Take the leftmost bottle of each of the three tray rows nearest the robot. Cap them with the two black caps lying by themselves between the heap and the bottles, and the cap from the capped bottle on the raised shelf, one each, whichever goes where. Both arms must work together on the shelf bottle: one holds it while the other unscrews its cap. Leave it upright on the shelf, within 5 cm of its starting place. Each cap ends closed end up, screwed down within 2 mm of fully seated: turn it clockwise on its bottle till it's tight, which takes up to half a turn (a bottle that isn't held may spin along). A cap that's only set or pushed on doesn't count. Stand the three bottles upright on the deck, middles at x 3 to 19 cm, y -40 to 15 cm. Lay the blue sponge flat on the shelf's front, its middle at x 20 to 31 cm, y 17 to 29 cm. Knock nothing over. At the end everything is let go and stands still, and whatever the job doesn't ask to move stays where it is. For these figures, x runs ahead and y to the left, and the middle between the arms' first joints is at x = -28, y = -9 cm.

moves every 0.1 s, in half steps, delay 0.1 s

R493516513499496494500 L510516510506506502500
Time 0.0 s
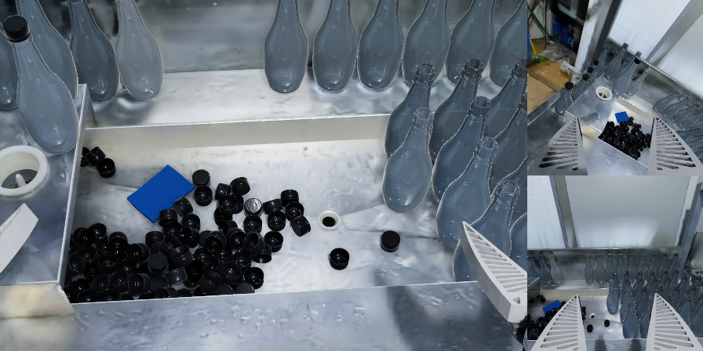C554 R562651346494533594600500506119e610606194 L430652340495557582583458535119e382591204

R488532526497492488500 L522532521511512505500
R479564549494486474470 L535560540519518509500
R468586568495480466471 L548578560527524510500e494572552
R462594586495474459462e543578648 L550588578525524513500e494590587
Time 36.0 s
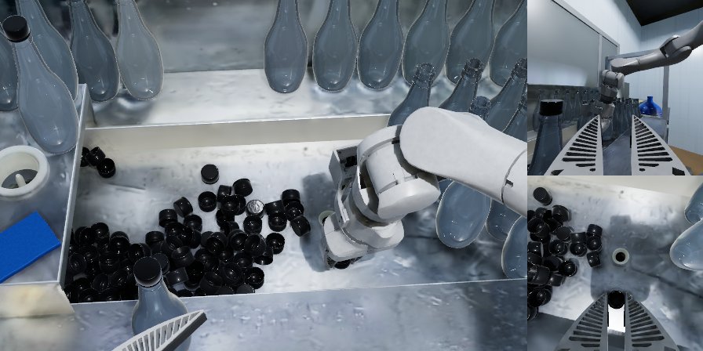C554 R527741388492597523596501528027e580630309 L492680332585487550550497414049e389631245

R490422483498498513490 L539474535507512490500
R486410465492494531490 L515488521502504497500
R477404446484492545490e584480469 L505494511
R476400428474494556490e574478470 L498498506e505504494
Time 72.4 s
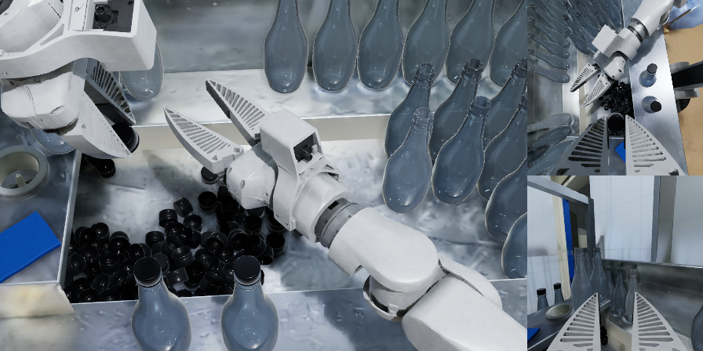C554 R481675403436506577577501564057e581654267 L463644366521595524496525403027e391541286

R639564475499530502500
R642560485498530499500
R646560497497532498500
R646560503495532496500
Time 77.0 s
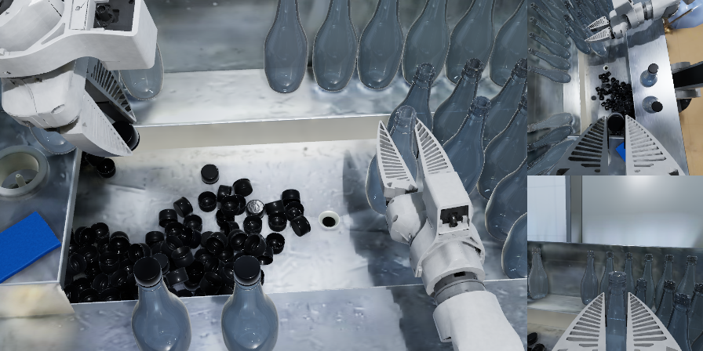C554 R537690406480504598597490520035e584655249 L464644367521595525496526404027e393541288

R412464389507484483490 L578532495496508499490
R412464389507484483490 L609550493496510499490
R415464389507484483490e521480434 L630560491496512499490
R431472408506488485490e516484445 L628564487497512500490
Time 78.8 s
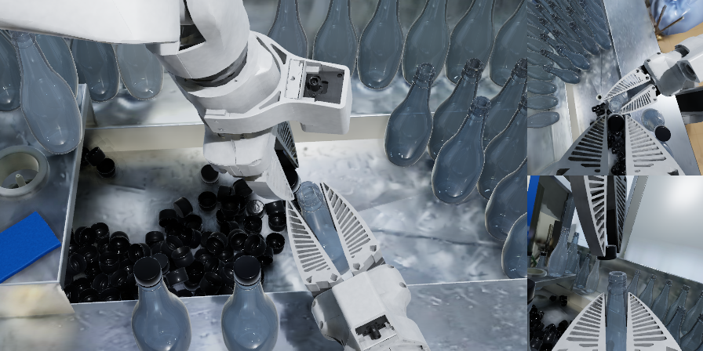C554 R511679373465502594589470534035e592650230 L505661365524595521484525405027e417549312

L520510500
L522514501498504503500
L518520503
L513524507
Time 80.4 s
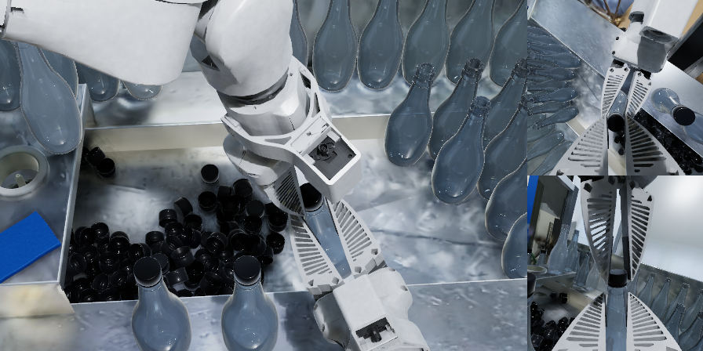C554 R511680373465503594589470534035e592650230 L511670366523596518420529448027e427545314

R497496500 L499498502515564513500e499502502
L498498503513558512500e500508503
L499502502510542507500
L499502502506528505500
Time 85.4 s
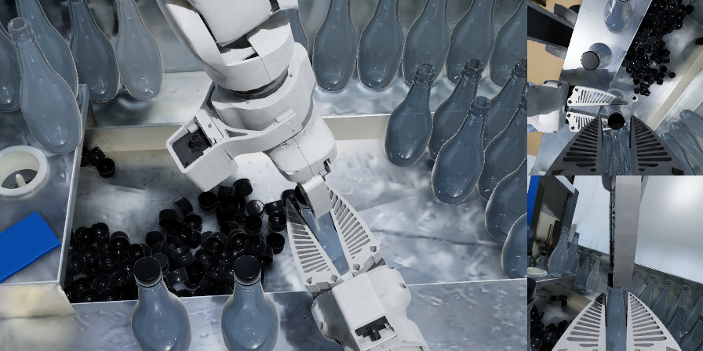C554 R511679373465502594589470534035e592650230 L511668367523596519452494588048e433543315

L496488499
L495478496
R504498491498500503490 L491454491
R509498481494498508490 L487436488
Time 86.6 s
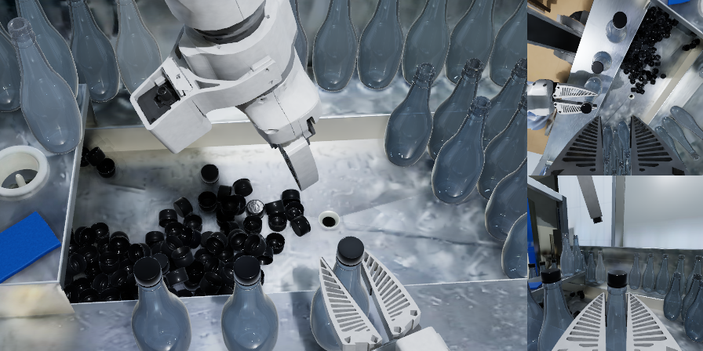C554 R519685356462510592592496538035e601640219 L506650363522596519452494587048e428533308

R496502499 L508492503
R496500499 L507496500
R496500499
R496500499
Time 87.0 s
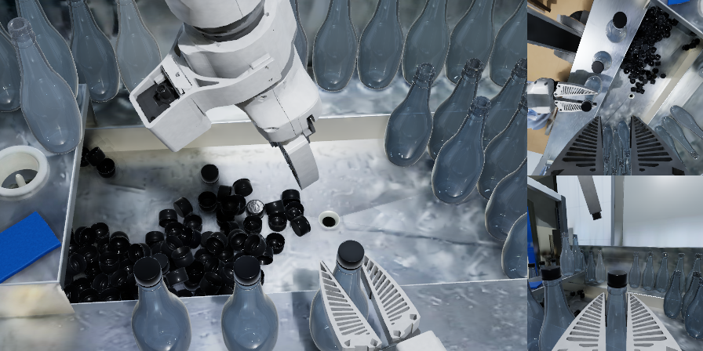C554 R519686356463510592592497538035e601640219 L506649363523596519452494588048e429531307

R494500498
hold
hold
hold
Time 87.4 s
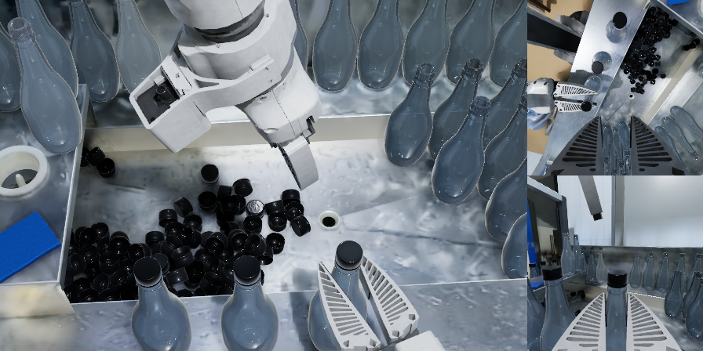C554 R519686356462510592592497538035e601640219 L506649363523596519452494588048e429531307

hold
R500500500500500500525
R500500500500500500525
R501500498500500500523
R501502498500500500505
R502502497
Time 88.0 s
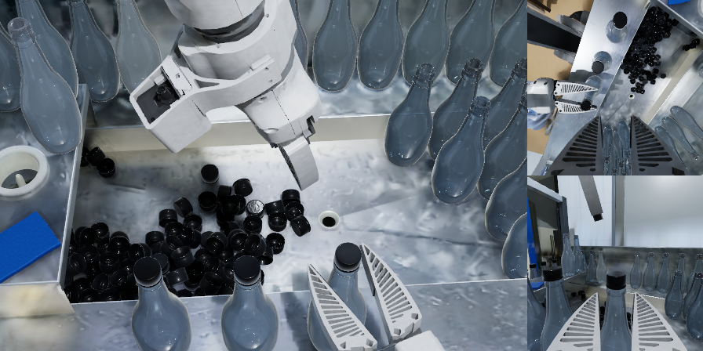C554 R519686356462510592592498539058e601640219 L506649363523596519452494588048e429530307

R503502492
R510500475
R518498459
R527494443
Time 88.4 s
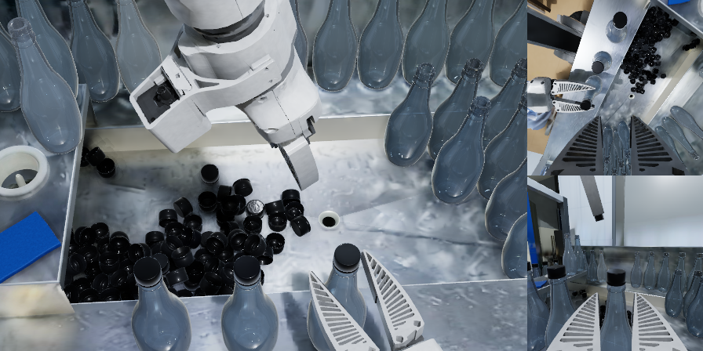C554 R520686353462510592592498539058e602639217 L506649363523596519452494588048e429530307

R531494431
R523496440
R518498454
R511496478
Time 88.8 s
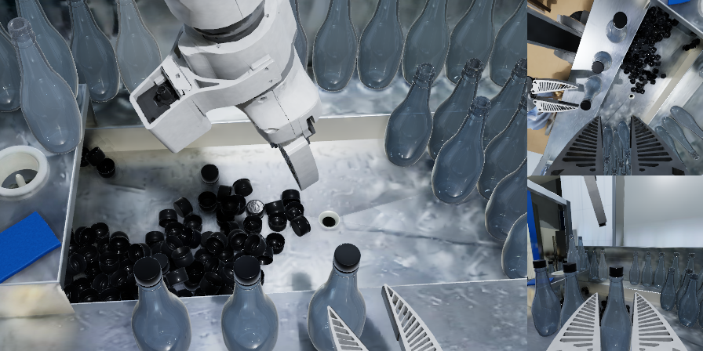C554 R525685340462510592592498539058e606632212 L506649363523596519452494588048e429530307

R506498492
R503496500
R503496500
R502496501
R502496501
hold
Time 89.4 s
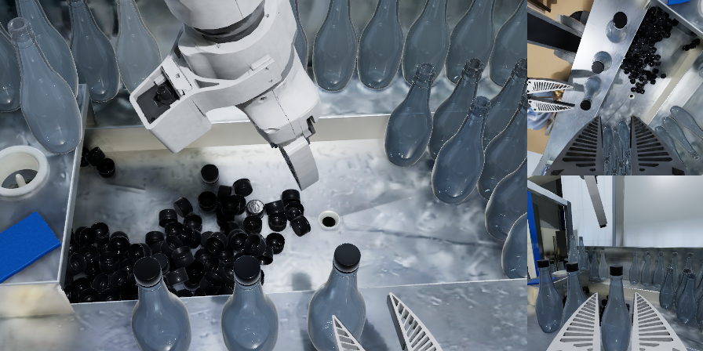C554 R525685339462510592592498539058e607630211 L506649363523596519452494588048e429530307

hold
hold
hold
hold
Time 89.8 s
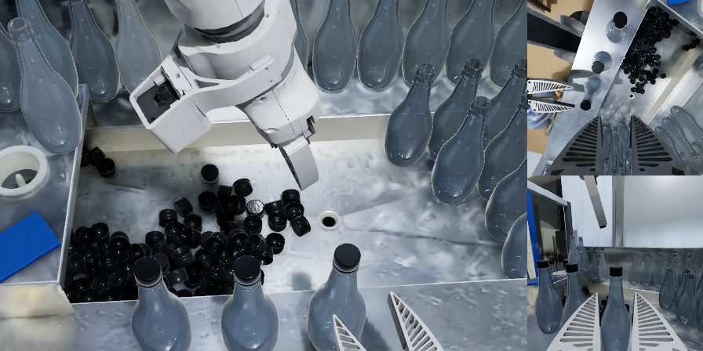C554 R525684339462510592592498539058e607630211 L506649363523596519452494588048e429530307

hold
hold
hold
hold
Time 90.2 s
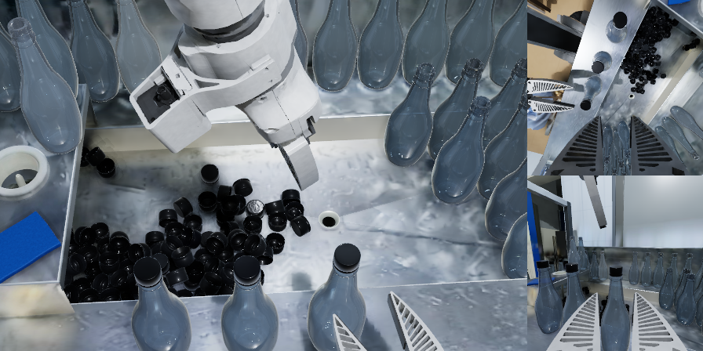C554 R525684340462510592592498539058e607630211 L506649363523596519452494588048e429530307

hold
hold
hold
hold
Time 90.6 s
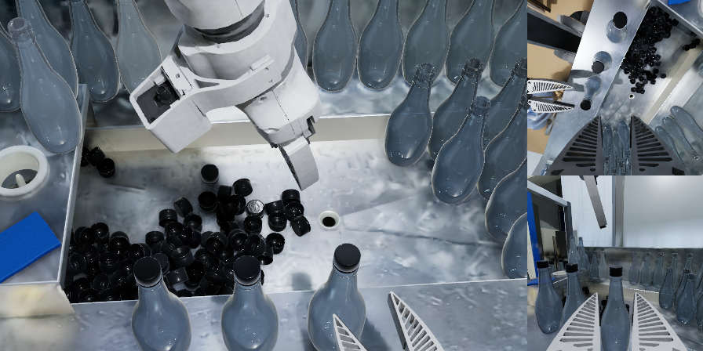C554 R525684340462510592592498539058e607630211 L506649363523596519452494588048e429530307

done
